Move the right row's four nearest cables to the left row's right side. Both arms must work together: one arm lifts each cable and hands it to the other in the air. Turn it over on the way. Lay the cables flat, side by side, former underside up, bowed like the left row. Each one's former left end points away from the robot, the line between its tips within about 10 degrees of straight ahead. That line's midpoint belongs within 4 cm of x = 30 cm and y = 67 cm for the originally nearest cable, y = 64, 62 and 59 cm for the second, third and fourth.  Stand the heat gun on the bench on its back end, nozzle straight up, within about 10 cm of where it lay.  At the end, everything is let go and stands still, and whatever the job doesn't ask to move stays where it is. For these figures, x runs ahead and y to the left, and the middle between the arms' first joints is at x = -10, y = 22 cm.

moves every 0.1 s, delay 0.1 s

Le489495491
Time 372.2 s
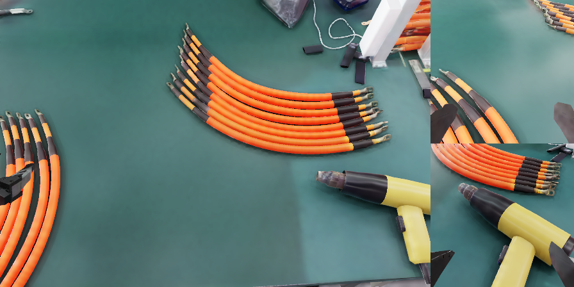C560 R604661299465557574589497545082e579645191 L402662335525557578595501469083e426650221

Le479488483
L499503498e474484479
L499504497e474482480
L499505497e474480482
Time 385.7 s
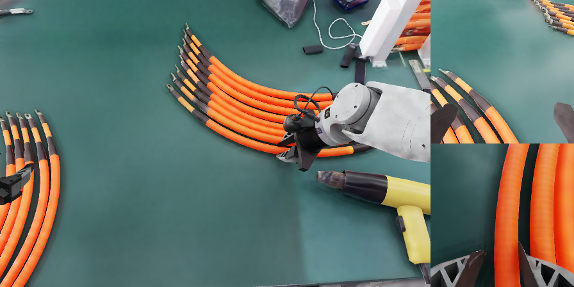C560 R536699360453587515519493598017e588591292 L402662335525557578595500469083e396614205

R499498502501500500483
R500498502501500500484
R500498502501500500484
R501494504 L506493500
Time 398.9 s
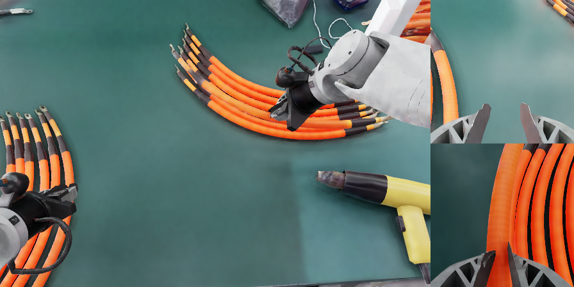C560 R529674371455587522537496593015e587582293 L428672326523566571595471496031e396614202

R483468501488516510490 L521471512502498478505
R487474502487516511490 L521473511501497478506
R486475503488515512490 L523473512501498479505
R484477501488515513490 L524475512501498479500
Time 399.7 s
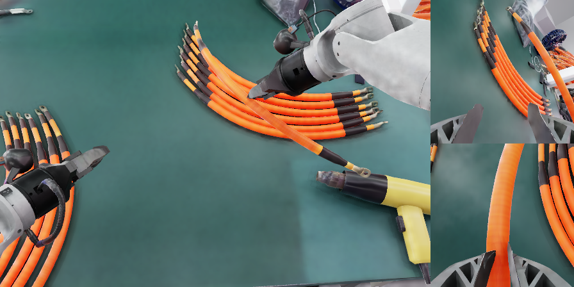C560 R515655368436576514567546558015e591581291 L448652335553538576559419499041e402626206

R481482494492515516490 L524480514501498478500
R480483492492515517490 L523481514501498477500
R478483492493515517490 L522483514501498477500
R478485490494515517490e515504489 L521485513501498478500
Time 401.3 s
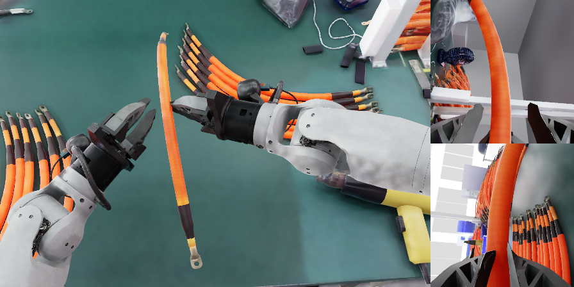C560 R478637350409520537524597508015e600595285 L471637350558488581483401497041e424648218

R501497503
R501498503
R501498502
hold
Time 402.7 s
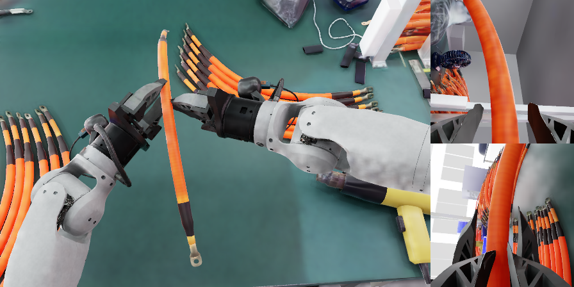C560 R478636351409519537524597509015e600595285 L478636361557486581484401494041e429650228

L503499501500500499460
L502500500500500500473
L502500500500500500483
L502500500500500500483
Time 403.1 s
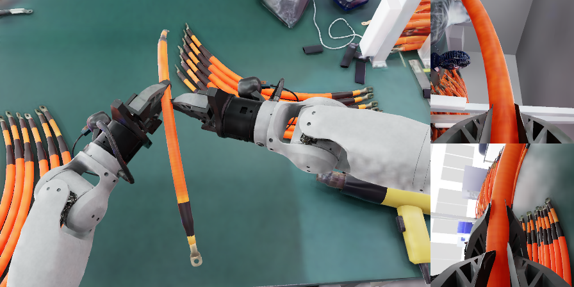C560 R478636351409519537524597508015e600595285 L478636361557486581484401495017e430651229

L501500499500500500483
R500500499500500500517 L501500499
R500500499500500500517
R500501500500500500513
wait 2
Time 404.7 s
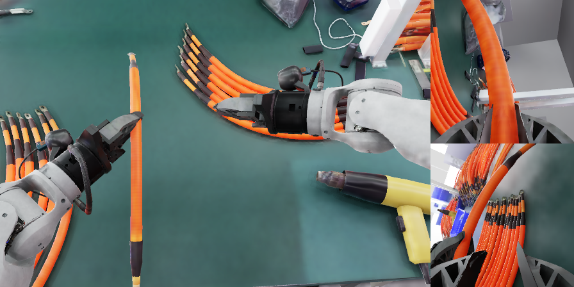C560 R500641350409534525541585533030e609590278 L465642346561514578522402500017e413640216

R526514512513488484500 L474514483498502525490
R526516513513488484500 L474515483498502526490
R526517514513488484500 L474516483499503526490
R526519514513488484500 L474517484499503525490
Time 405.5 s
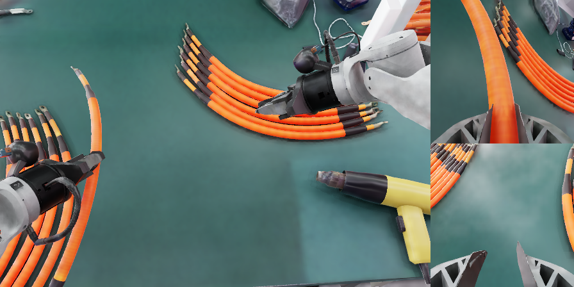C560 R521656361425565513548539578030e601584285 L445655333539557573582443500017e398620208

R520523514513488483500 L479522487500503525490
R519524513513488483500 L480522488500503525490
R517524512513487484500 L480524489500503525490
R517525512513488484500 L482527489500503524490
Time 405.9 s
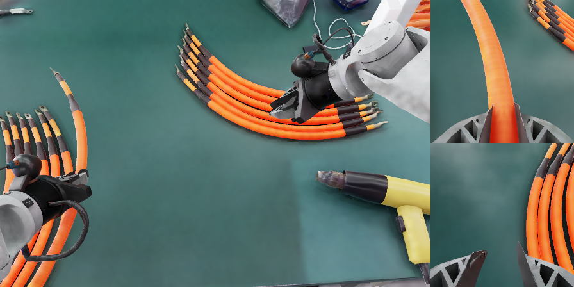C560 R529666367440578516538510592030e595583289 L436664328518568571597477497017e395613207

R516534513512489486500 L481540489500502518490
R516543513510490487500 L480553489500502511490
R513544507504495492500 L484551491498501505490
R507536503 L491540494
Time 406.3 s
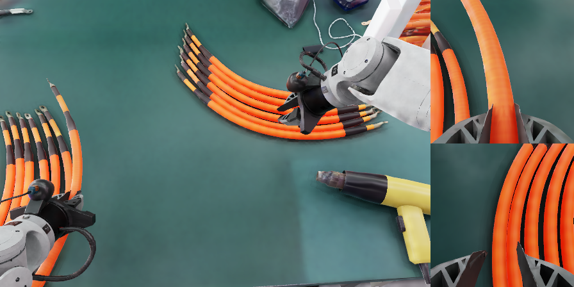C560 R536683373453586521522488597030e589587292 L428683322505571570600500493017e394612207

R504520501 L496517501
R501507499 L497504501
L498498503
L498499502
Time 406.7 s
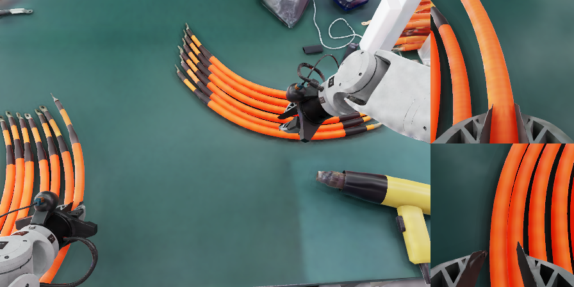C560 R537688373453586521523489597030e587591293 L427688322505571570600500494017e395614207

hold
hold
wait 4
R496505501 L499506502
R492510502 L497512503
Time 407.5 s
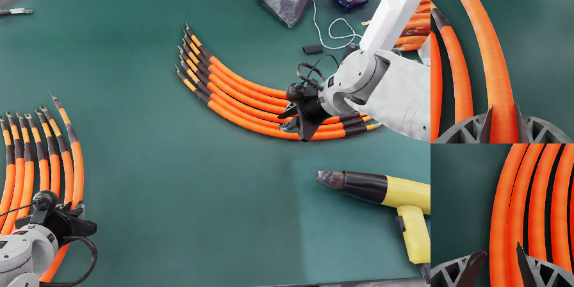C560 R536688373453586521523488597030e586591293 L427688323504571570600500494017e395614207

R494513500 L498516502
R498513500 L499516502
R500514500 L500514501
R500516500 L500511501
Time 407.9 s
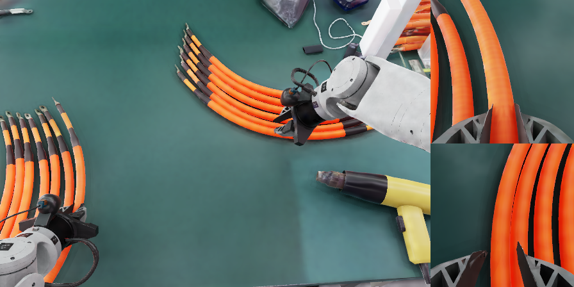C560 R534693373454586521522488597030e583595294 L426694323504571570600500494017e397618208

R500512500 L501508501
R500508499 L501507500
R499504496 L501504500
R498502492 L500503500
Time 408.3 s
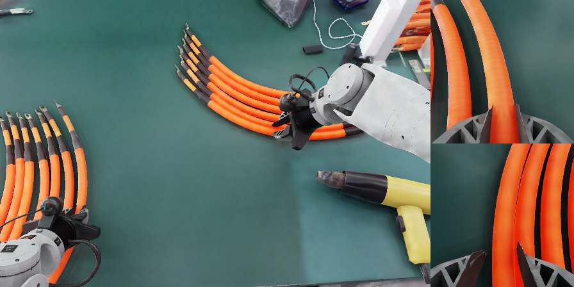C560 R534697373453586521522488597030e582597294 L426697324504571570600500494017e398620208

R499501490
R500502491
R501504496 L501500500500500500514
R503506501 L501500500500500500510
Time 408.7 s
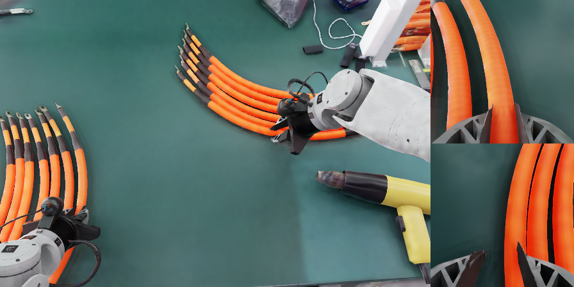C560 R533697371453586521523488597031e584596293 L426698324504571570600500494018e398620208

R503507502 L501500500500500500507
R503507500
R503507499
R503506498
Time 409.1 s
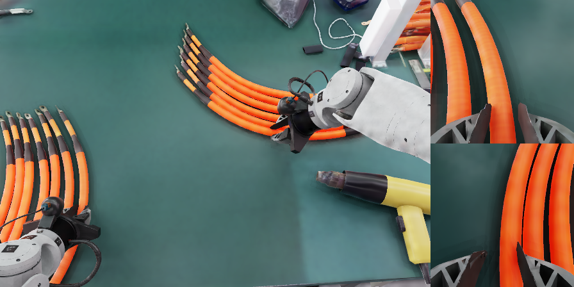C560 R533697372452585521522488597030e583597294 L426698324504571570600500494026e398620208

R503506498
R502505496
R502505496
R502504496
R502504496
R501504496
R501504496499501499469
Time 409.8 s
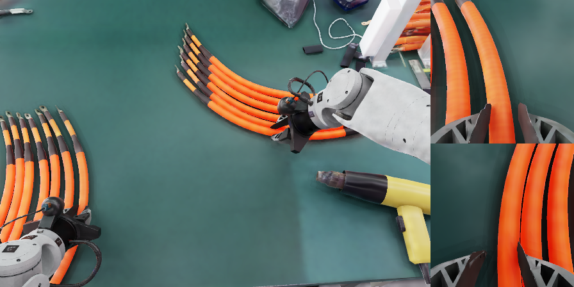C560 R533698372453585522523488597031e583597294 L426698324504571570600500494026e398620208

R502504496499501499469
R500505494499499500482
R500505493498499500490
R500505493498499500490
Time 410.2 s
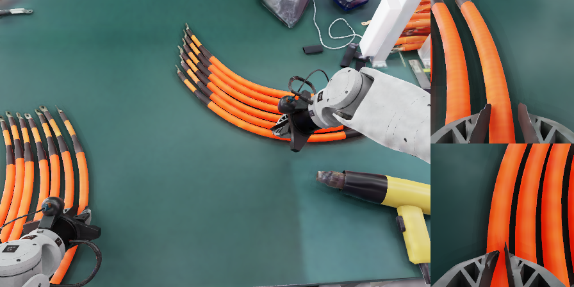C560 R534697373453585523524487596011e583597294 L426698324504571570600500494026e398620208

R500505493498500500490
R501501496 L500491500
R502496499 L501481500
R500486502499499499492 L505463503501500498500
R499476507 L511451504500500495500
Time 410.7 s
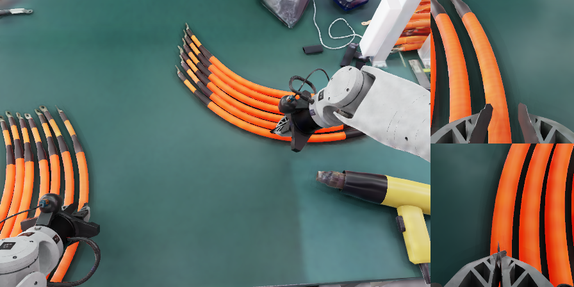C560 R534696372453586521523489597000e583595294 L427692324505571570600499494026e397618208

R491456510500502500500 L514453506501500488500
R488442510500504501500 L515461507501499481500
R482443508499511503500 L514470506500498479508
R482453504497519503500 L515472507501498479508
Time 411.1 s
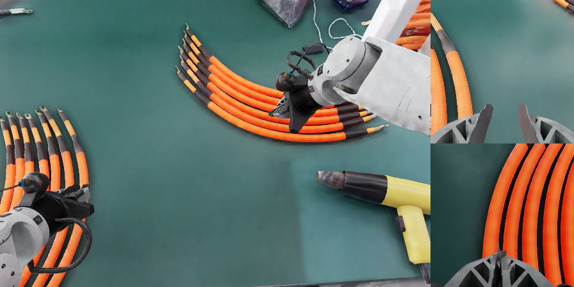C560 R530676376456586524533490594000e585586294 L434672327521566572596474495029e395613206

R482465499491518506500 L516474507500498479508
R482470498487516510500 L515475509500497479505
R485475499487516511500 L517474511501497478506
R483476499487515513500 L518475511501497478505
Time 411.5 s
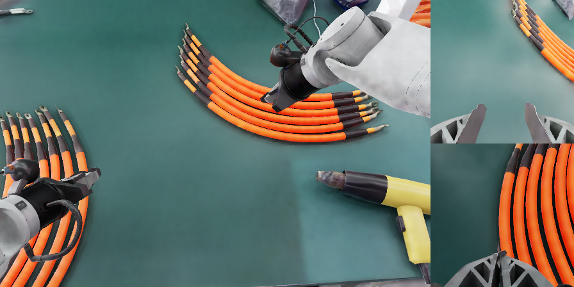C560 R524666374454586521554508584000e587581293 L441663330537558573586448497038e397617205

R483477498488515514500 L518476512501497478500
R483479497488515514500 L519477512501498478500
R483481494489515515500 L520478512501498478500
R482482494490515515500 L520479512501498478500
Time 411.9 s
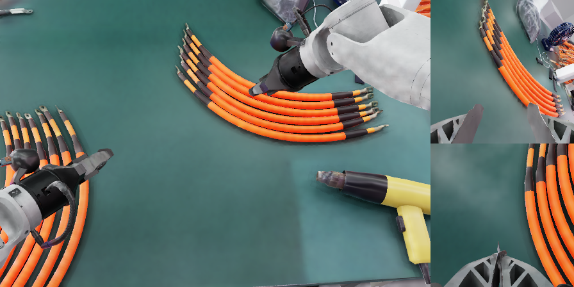C560 R516657372442579517567535565000e588582292 L449654334551542575565424499041e400624207

R481483491490515516500 L520480513501498478500
R478482491491515517500 L519481513500497478500
R478484489492515517500e517503490 L519483513500497478500
R477484488493514518500e516503489 L518485513501498478500
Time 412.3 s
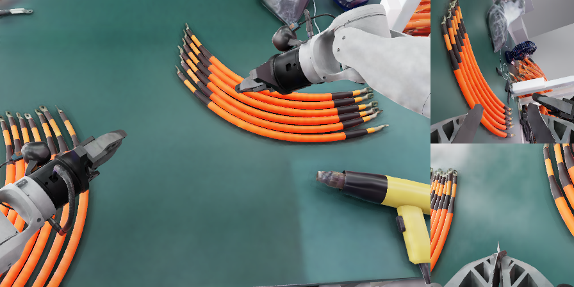C560 R506649368427564522567563539000e596586288 L459645340560521578534406499041e407633210

R478487486494514517500 L517486513501498477500
R477487486495515518500 L516488513500497477500
R473487483495513519500 L515489513500497478500
R472488482496511520500 L515490513500498478500
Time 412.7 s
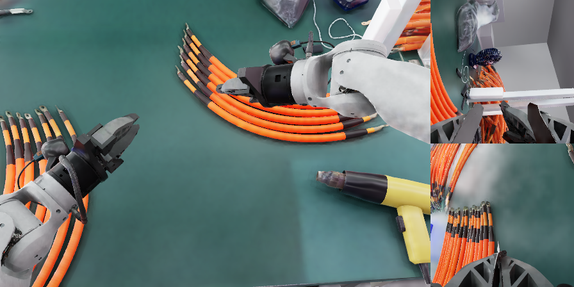C560 R497644363418546535554582519000e601589284 L466640345561499580502400498041e415642214

R465487478496507522500 L514492514500498482500
R460487473496503523500 L513494515500498488500
R465490476498501515500 L507496510501499494500
R470493479499500506500 L501498504
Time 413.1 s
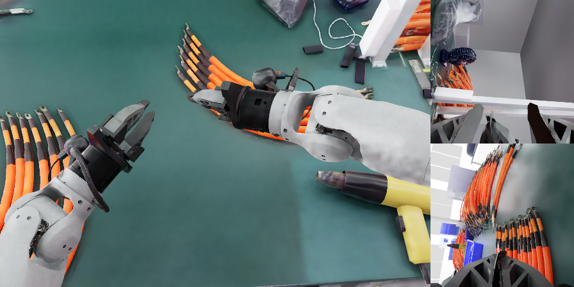C560 R483639353411524539531595511000e602596283 L471637350558488581484401497041e422647218

R483493490 L498500501
R494496496
R501498502
R501498502
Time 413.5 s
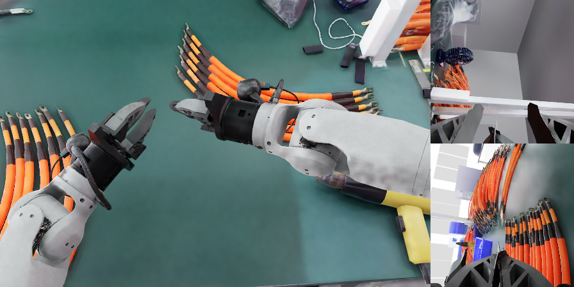C560 R478638350411523538529595511000e601597284 L471637350558487581483401496041e423647218

R501498502
R501498502
R501498502
R501499501
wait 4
R512499496500500500514
R524497493500500500509
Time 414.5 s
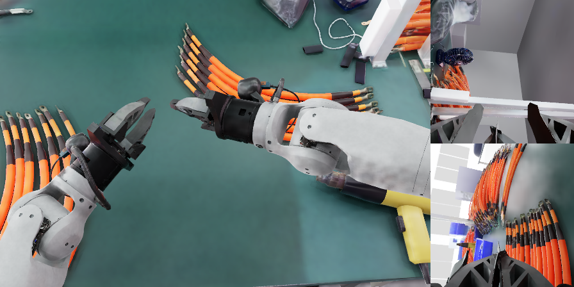C560 R480637350411523539529595510003e603596282 L471637350558487581483401496041e422647218

R536502495504495495512
R542507497508490489506
R539510505511490486512
R530510507512489485509
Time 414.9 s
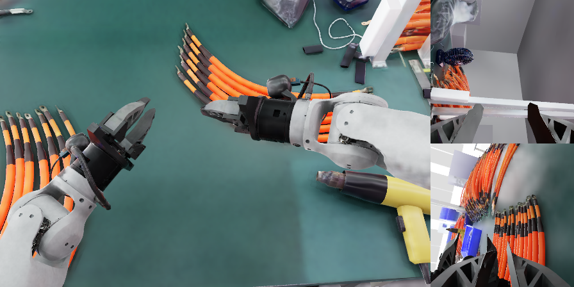C560 R496640349410530531538589524019e609593278 L471637350558487581483401496041e422647218

R526512508512488484512
R528513511512488484508
R526516512512488484500
R525517512512488484500
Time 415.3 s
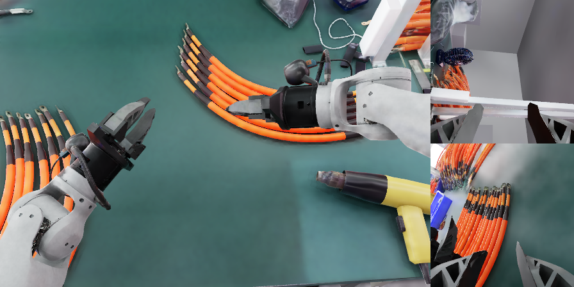C560 R506644352413544522549574546030e609589278 L471637350558487581483401496041e422647218

R524519512511487484500
R524520514511487484500
R523521514511488484500
R523522514511488484500
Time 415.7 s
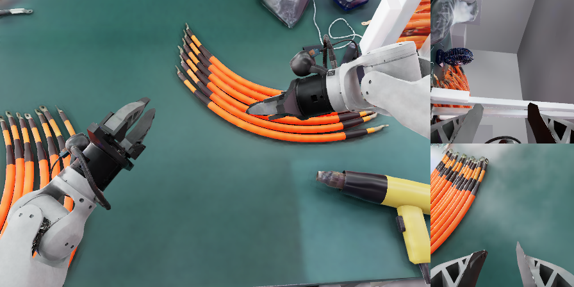C560 R516653357421560516553551568030e605586282 L471637350558487581483401496041e422647218

R522523514512487484500
R521524514512487484500
R520525513511488484500
R518526513511488484500
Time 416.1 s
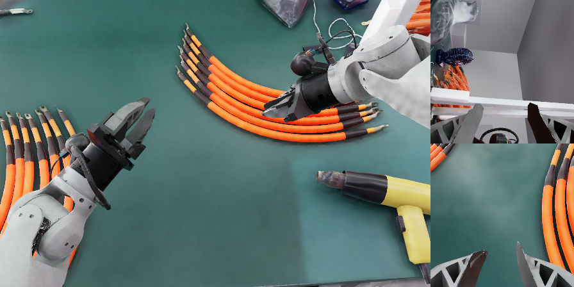C560 R526664364436575515546522586030e598585287 L471637350558487581483401496041e422647218

R517527511512487484500
R516527510512487484500
R516536511510489486500
R516544512508490488500
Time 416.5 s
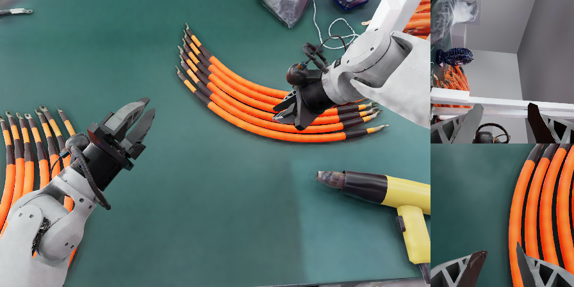C560 R531673369448583519533499594030e593585290 L471637350558487581483401496041e422647218

R513544506503495492500
R507536503500499497500
R503520501
R501508499
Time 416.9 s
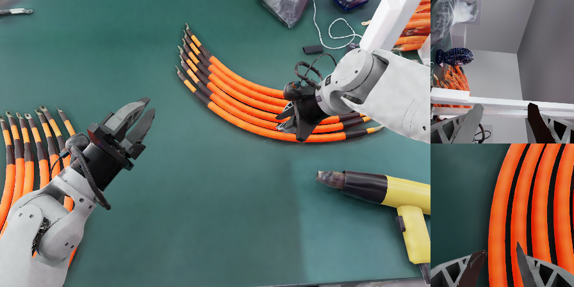C560 R535688372454586520526492596030e587591293 L471637350558487581483401496041e422647218

hold
hold
hold
hold
hold
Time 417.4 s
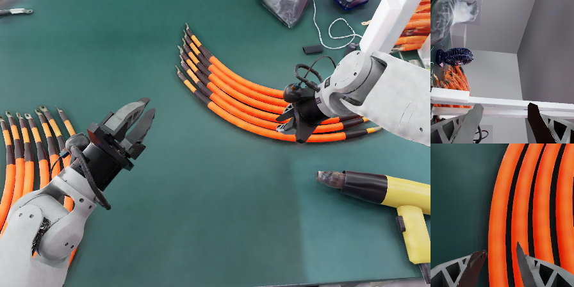C560 R535689372454587520526492596030e586593293 L471637350558487581483401496041e422647218

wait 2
R498510498
R495520497500499500500
R496522497
R500518499
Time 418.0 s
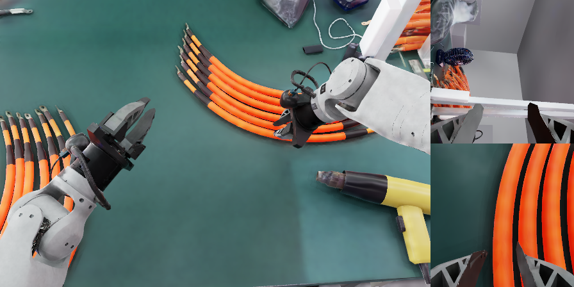C560 R534694371454587519525492596030e584595293 L471637350558487581483401496041e422647218

R501513500
R500509500
R499505498
R498504495
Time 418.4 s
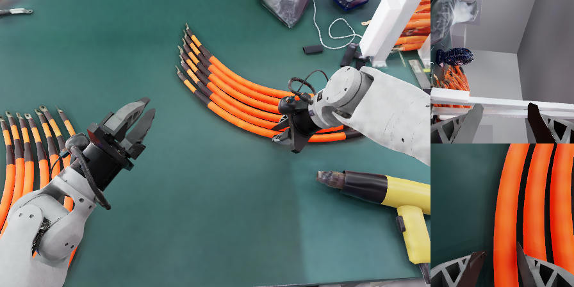C560 R534699371454587520525491596030e583598294 L471637350558487581483401496041e422647218

R498502494
R500502494
R500501496
R501501498
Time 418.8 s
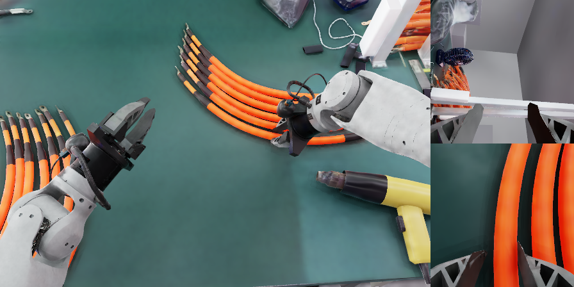C560 R533699370454586520525491596030e583598293 L471637350558487581483401496041e422647218

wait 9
R500501500
R500502501
R500503501
R498502501
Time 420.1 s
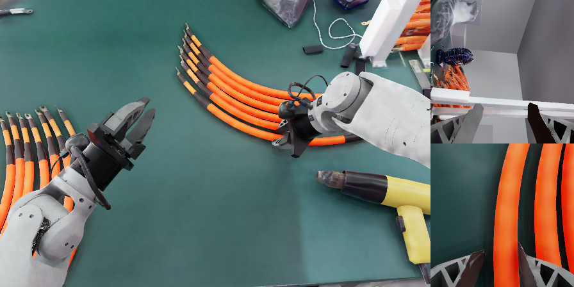C560 R534700369454587519525492596031e584599293 L471637350558487581483401496041e422647218

R498502501
R498503501
R498503500
R500500500
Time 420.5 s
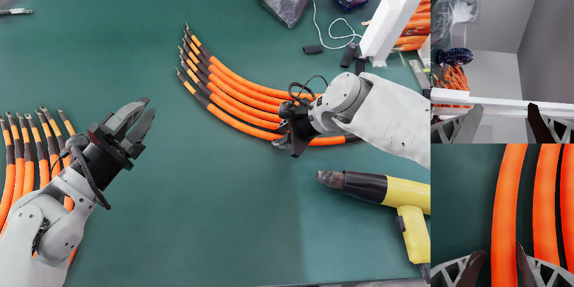C560 R534701370454586520526492596031e583599293 L471637350558487581483401496041e422647218

hold
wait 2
R500500500500500500469
R500500500500500500469
R500500500500500500484
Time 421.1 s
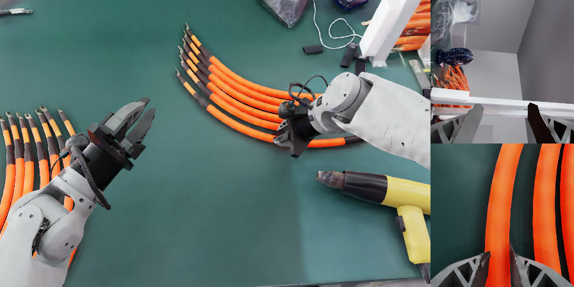C560 R534701370454586520525492596017e583599293 L471637350558487581483401496041e422647218

R500500500500500500484
R500500500500500500484
R501496503
R501491506
R499480509
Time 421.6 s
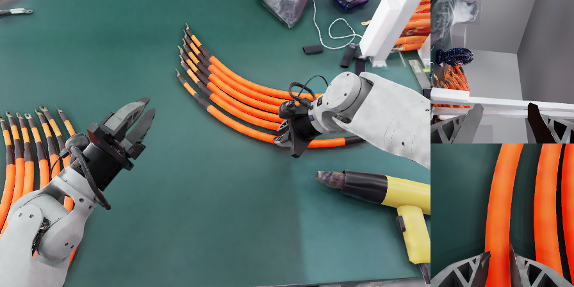C560 R535700370454587519525493596017e583599293 L471637350558487581483401496041e422647218

R496471511
R490454512501502501490
R486440512501504501490
R480440510500511503490
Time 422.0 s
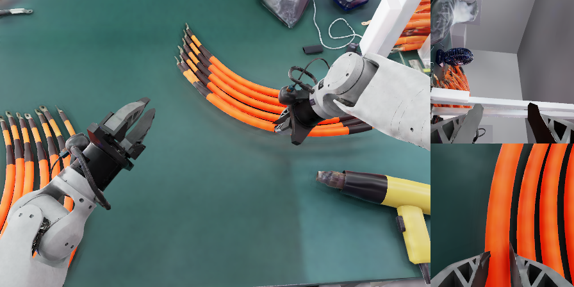C560 R533688372455588519527493596017e584592294 L471637350558487581483401496041e422647218

R479449507497519504490
R480462501491518507490
R480467500488516510490
R483473501488516512490
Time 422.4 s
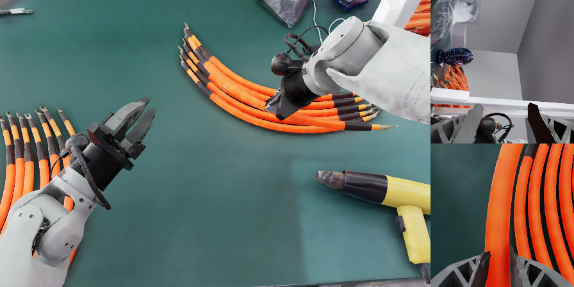C560 R525669372454587519553509584017e587583293 L471637350558487581483401496041e422647218

R481473501488515513490
R482476499488515514490
R482477499489515514490
R480478497489515515490
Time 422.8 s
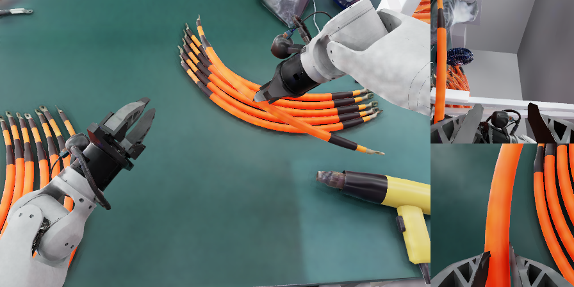C560 R519661371444582515565532569017e588584292 L471637350558487581483401496041e422647218

R478478496490515516490
R478480493491515517490
R477481492491514518490
R476481491492514518490e515501491
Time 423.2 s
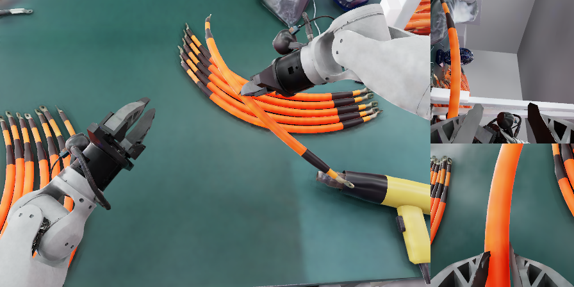C560 R509653368428568517567560543017e594587289 L471637350558487581483401496041e422647218

R475481491493515518490e515500490
R476484488494514517490
R475485487495514518490
R471484485496513520490
